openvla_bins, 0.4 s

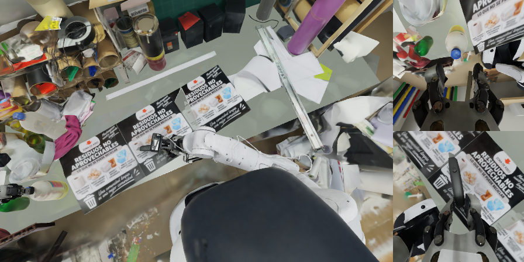R -137 69 908, -69 12 72, 12 -96 26, 23. L -611 213 727, 0 27 96, 99 -13 4, 63. Camera 991, 0 -26 -97

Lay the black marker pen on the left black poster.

52 163 131 127 122 108 0 128 127 128 128 128 128 131
